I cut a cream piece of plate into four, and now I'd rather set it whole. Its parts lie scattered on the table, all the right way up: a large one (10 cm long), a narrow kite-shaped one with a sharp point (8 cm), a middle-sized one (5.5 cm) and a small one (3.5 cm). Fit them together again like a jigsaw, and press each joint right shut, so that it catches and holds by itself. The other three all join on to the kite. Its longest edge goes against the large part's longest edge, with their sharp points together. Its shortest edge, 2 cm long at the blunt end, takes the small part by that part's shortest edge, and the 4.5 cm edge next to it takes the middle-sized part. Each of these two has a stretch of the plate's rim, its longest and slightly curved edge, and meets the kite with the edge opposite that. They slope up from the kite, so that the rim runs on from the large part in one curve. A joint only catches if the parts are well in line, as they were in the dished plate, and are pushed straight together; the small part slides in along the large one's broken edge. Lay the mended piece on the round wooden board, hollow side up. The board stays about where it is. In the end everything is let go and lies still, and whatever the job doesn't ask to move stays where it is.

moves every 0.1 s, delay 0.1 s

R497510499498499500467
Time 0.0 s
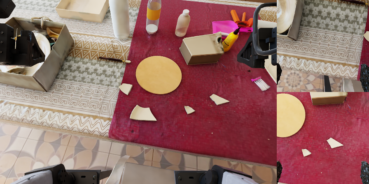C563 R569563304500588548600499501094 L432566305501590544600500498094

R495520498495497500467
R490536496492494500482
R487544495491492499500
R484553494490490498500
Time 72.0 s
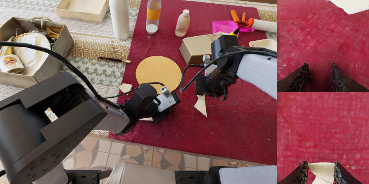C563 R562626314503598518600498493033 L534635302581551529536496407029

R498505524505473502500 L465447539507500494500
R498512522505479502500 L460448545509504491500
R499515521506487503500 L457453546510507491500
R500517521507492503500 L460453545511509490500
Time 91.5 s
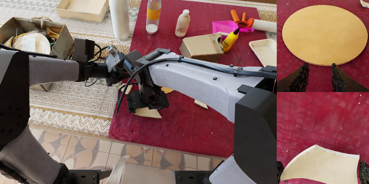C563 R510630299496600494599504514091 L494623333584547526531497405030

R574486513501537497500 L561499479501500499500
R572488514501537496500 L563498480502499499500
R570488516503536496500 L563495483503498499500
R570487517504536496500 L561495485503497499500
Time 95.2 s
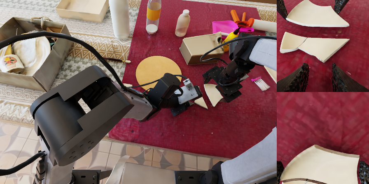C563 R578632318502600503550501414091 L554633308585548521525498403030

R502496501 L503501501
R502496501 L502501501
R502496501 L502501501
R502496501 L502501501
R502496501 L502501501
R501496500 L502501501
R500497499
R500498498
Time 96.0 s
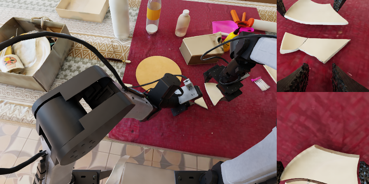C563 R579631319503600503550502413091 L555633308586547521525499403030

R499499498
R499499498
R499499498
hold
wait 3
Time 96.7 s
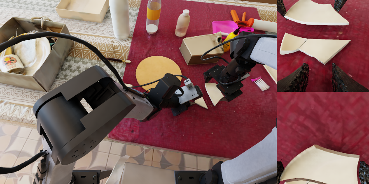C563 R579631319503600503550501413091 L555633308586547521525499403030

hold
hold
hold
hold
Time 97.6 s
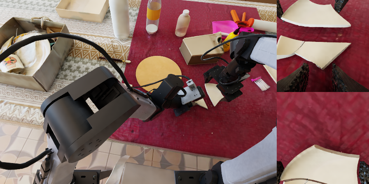C563 R579632318502600502549500413091 L558634308586547521524499403030

R495512499 L505505502
R497509501 L502504501
R497508501 L501504500
R497508500 L499504500
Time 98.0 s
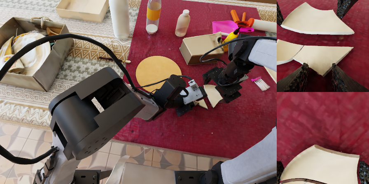C563 R578633317502600501549500413091 L560635309586546521525499403030

R497509500 L499504499
R497509500 L498504499
R497509500 L498504499
R497509499 L498504499
R497509499 L498504499
R497506500 L498504499
R498504502 L498504499
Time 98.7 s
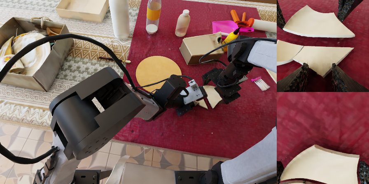C563 R578634317502600501549500413091 L560635309586546522525499403030

R498504501 L498504499
R498504501 L499504499
R498504501 L499504499
R498504501 L499504499
R498504501 L499503499
R498504501 L499503499
R499503501 L499504499
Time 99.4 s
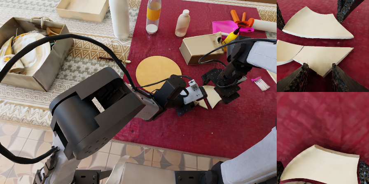C563 R578634317502600502549501413091 L560635309586546522525499403030

L499504499
L499504499
L499504499
L499503499
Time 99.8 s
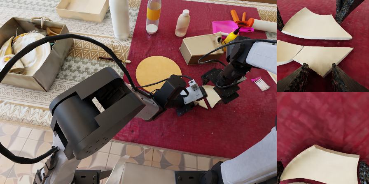C563 R578634317503600503549501413091 L560635309586546522525499403030

L499503499
R497501499501500501500 L498503499
R495500499503499502500 L498503499
R495499499503499502500 L498504499
R495499499 L498504499
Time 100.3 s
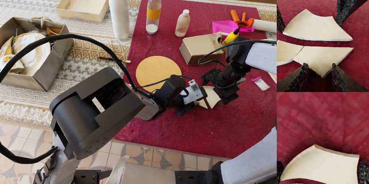C563 R578635317503600503549501413091 L560635309586546522525499403030

R495499500 L499503499
R495499499 L498504499
R495499499 L498503499
R495499498 L498503499
R495498498 L498504499
R495498498 L498503499
R495498498 L498503499
R495498498 L498503499
R495498499 L498503499
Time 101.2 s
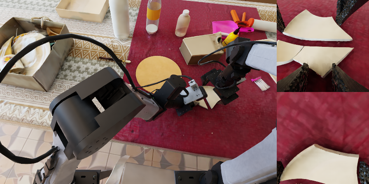C563 R578635317503600504549502413091 L560635309586546522525499403030

R495498499 L498504499
R496498499 L498504499
R496499499 L498504499
R496498499 L499503499
R496498499 L499503499
R496498499 L499503499
R496498499 L499503499
R496498499 L499503499
R496498499 L499503499
R496498499 L499503499
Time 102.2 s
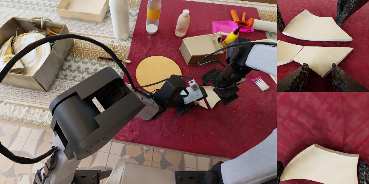C563 R578635317503600505549503413091 L560635309586546522525499403030

R497498499 L499503499
R497498499 L499503499
R497499499 L499503499
R497499499 L499503499
R497499499 L499503499
R497498499 L499503499
R497498499 L499503499
R497499499 L499503499
R497499499 L499503499
R496499500 L499503499
R496499501 L499503499
R496499500 L499502499
R496499500 L499503499
R496499500 L499503499
R496499500 L499503499
R496499500 L499502499
R497499500 L499502499
R498499500 L499502499
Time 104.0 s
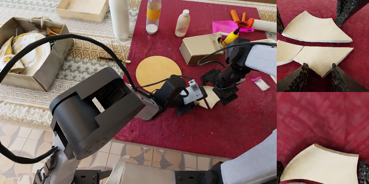C563 R577635317502600505550503413091 L560635309586546522525499403030

L499503499
L499502499
L499502499
L499502499
L499502499
L499503499
L499502499
L499502499
L499502499
R500499500 L499502499
R499499500 L499503499
R498499500 L499502499
R497499499 L499502499
R496499499 L499502499
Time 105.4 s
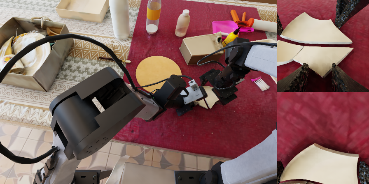C563 R576635317501600505550504414091 L560635309586546522525499403030

R496499499 L499502499
R497499498
R497499498 L499502499
R496499497 L499502499
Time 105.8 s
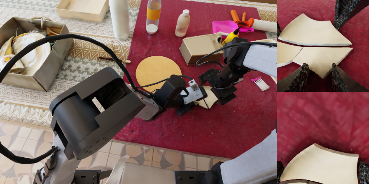C563 R575635317501600505551504414091 L560635309586546522525499403030

R495499497 L499502499
R491500495499501501500
R488500494498500503500
R484501493497500505500
R480501491496500507500
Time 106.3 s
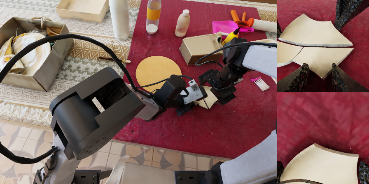C563 R575635317502600505551503414091 L560635309586546522525499403030

R477501489496499509500
R473502487495499511500
R470502485494499512500
R466502483493498514500
R466502483493498514500
R467502483493499514500
R467502483493499514500
R467502483493499514500
R467502483493499514500
R467502483493499514500
R467502483493499514500
R467502483493499514500
R473501486494499511500
R479501489496500509500
R484501492497500506500
R490500495498501503500
R490500495498501504500
R489500495498501504500
R489500495498501504500
R489500495498501504500
R489500495498501504500
R489500495498501504500
R489500495498500504500
R490500495498500504500
R490500496499500504500
R490500496499500504500
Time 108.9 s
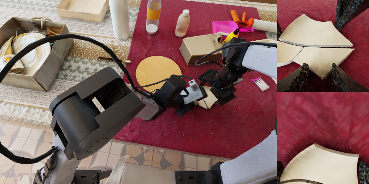C563 R575635317503600505550503413090 L560635309586546522525499403030

R490500496499499504500
R490500496499499504500
R490500496499499504500
R491499497499500502500
R492499497500501499500
R492499497500502498500
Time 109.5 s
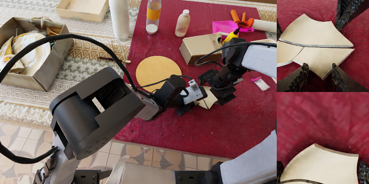C563 R575635317503600504549502413090 L560635309586546522525499403030

R492498497500503498500
R494499498
R495499499
R492500497500500502500
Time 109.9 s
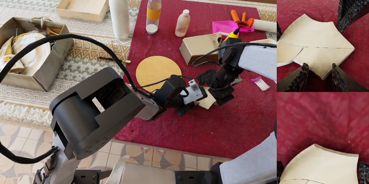C563 R574635316507600504547500412090 L560635309586546522525499403030

R488500496499500504500
R485501494498499506500
R482502493498499508500
R478502491497498509500
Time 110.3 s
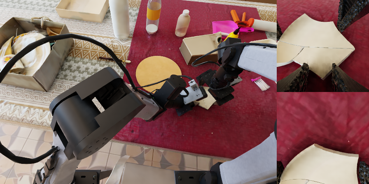C563 R574635316508600504547500412090 L560635309586546522525499403030

R475502490496498511500
R472503488496498512500
R469503487495497514500
R469503487495497514500
R469503487495497514500
R469503487495497514500
R469503487495497514500
R469503487495497514500
R469503487495497514500
R469503487495497514500
R469503487495497514500
R475502490496498511500
R481502493497499508500
R487501495499499506500
R493500498500500503500
R493500498500500503500
R492500498500500503500
R492500498500499503500
R493500498500499503500
R492500498500499503500
R492500498500499503500
R492500498500499503500
R492500498500499503500
R492500498500499503500
R493500498499499503500
R493500498499499503500
R493500498499499503500
R493500498499499503500
R495500499499499503500 L494498498
R498500500499499503500 L489495497
R500500500499499503500 L483492496
R503500501500499503500 L479489495
R508500504 L484489495
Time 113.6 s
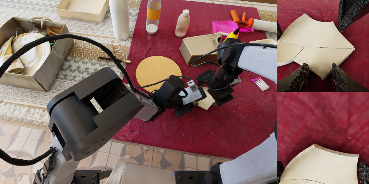C563 R572635315505600503547500412090 L558635308586546522525499403030

R515500507 L489490497
R518499509502500497500 L493490499
R518499509502500496500 L494489500
R517499509502500496514 L494489500
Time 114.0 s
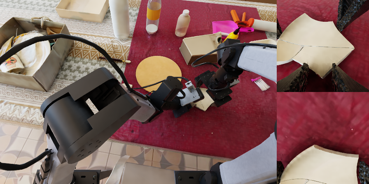C563 R570635315501600502547501412090 L557635307585547522525499403030

R517499509502500496500 L494490499
R517499509502500496500 L494489499
R519499510502500495500 L494489500
R521499510502500494500 L494490499
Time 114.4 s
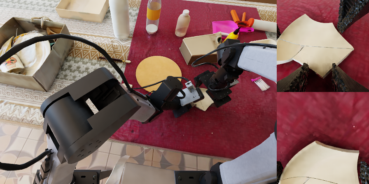C563 R570635314500600502547502412093 L557635307585547522525499403030

R519499510502500494500 L494489499
R518500509502500494500 L494489500
R518500509502500494500 L494489500
R518500509502500494500 L494489499
R517500509502500494500 L494489499
R517500509502500494500 L494489500
R517500509502500495500 L494489500
R517500509502500495500 L494489500
R517500509502500494500 L494490500
R518500509502500494500 L494489499
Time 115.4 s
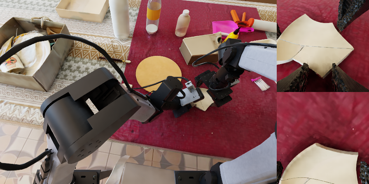C563 R570635315500600502548502412093 L556635307585547522525499403030

R518500509502500494500 L495490500
R517500509502500494500 L496490500
R517500509502501494500 L496490501
R517500509502501494500 L496490501
R517500509502501495500 L496490501
R517500509502501495500 L496490501
R517500509502501494500 L496490501
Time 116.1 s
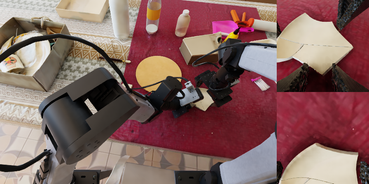C563 R570635315500600502548502412093 L556635307585548521525498403030

R518500509502501494500 L498490501
R518500509502501494500 L500491501
R517500509502501494500 L502492501502501498500
R517500509502501494500 L502492501503501498500
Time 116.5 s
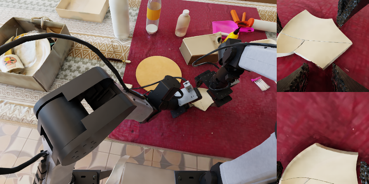C563 R570635315500600502548502412093 L554635306585549521525497403030

R517500509502501494500 L503492501503501498500
R517500509502501495500 L503492501503501498500
R517500509502501495500 L503492501502501498500
R516501508502500495500 L503492501502501497500
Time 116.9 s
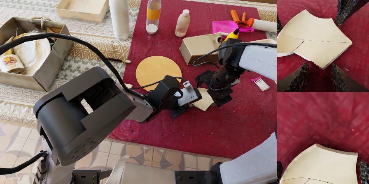C563 R571634315500600503548502412093 L554635306585549521525498403030

R514501508501500495500 L503491502502501497500
R513501508501500495500 L503491501502501497500
R513501508501500495500 L503492501502501498500
R513502506501500495500 L503492502502501498500
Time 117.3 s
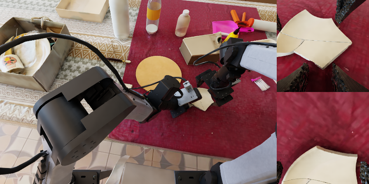C563 R571634315500600503548503412093 L554635306585549520525497403030

R513503506501500495500 L503492502502501498500
R513503506501500495500 L503492502502501498500
R513503506501500495500 L503492502503500498500
R513503506501500495500 L503492502503500498500
R513503506501500495500 L503492502502500498500
R512502506501500495500 L503492502502500498500
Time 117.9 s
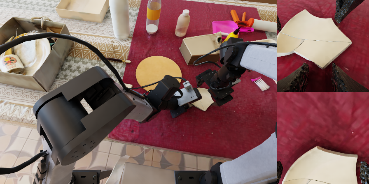C563 R572635315500600503548502412093 L554635306585549520524497403030

R511501506501500496500 L503492502502500498500
R507499507502500497500 L503492502502500498500
R506499506502500497500 L503492502502500498500
R505499505502500498500 L503492502502500497500
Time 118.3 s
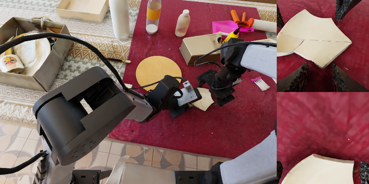C563 R573635316502600502548501412093 L554635306585549520524497403030

R504500505 L503492502503500497500
R504499505 L504492502503500497500
R509491508 L503482502503500497540
R514483511 L503472502502500498540
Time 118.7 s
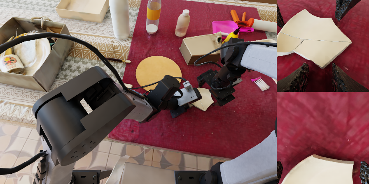C563 R573635316502600503548501412093 L554635306585549520524497403039

R512467508500506501500 L489463506501495502531
R506457499497511504500 L478455511501490505511
R498466488493522512500 L458463519500481511505
R492478481492533519500 L442479524497475517500
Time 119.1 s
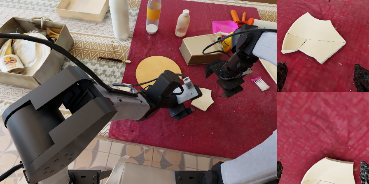C563 R579623322503600507541505409093 L548624306580555523530497405079

R488488478493539524500 L430498525492470522500
R485491481494541526500 L425508524489468524500
R483490487498538525500 L424509522487468524500
R482488490501536524500 L424506521486468523500
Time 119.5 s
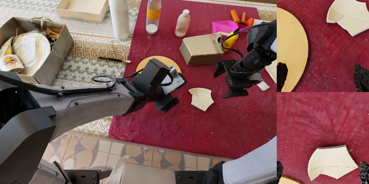C563 R580621318489599505508506401093 L528624311560572534552497415079

R482488491503533522500 L429499522486469520500
R482487491504531520500 L436492525488471516500
R484489496506527517500 L443488523489474513500
R487493501508524514500 L447489520489476512500
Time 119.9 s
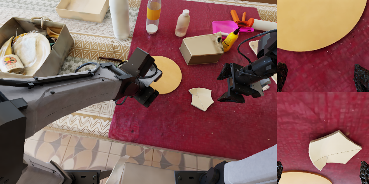C563 R578620314474596510476504403093 L505628316532589532575497434079

R489501502507517511500 L454491517490478510500
R491505504507511508500 L459495516490480509500
R492502506506507506500 L466505513491484508500
R493497506506505504500 L472513512492486508500
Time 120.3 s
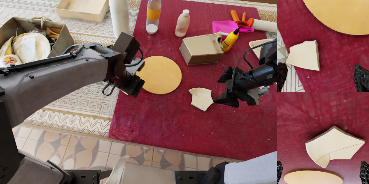C563 R576623313469593517461504408093 L489625320516596524588497453079

R494494504505503504500 L483518510495491506500
R493494502504503504500 L492517510498494504500
R493494501504502504500 L499511512501496502500
R493494500504502504500 L500506513503497501500
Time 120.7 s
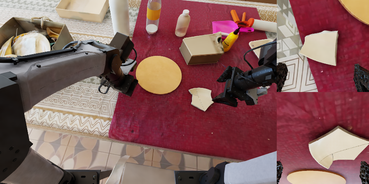C563 R576623315469593519460505409093 L484629319511598518591498458079

R493495500504502504500 L500505513503497501500
R493495500503502504500 L500505513503498501500
R493494500503502504500 L501505512503498502500
R493494500503502504500 L501505512503498502500
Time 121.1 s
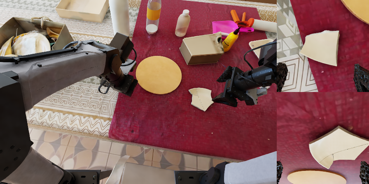C563 R576623315469593519459505409093 L484629319511598518591498459079

R493494500503502504500 L501505512503498502500
R493494500503502504500 L501505512503498501500
R493494500503502504500 L501505512503498501500
R494494500503502503500 L502503511503498501500
R496495500503501502500 L502501512503498501500
R498496501 L502501512504498501500
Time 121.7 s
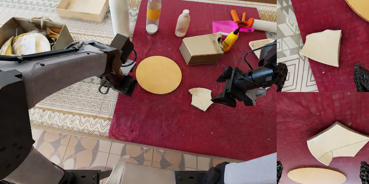C563 R575622314467592521458505409093 L484630319510598518591498459079

L502501511503499500500
L503500511504499500500
L503500511504499500500
L503500511504499500500
L503500511504499500500
L503500511504499500500
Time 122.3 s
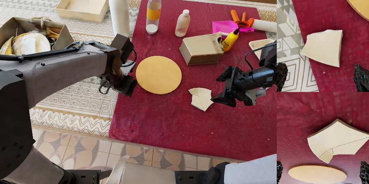C563 R575622315466591522458506410093 L483630319509598518592499460079

L503500511503499500500
L503500509
L503498508
L503496507
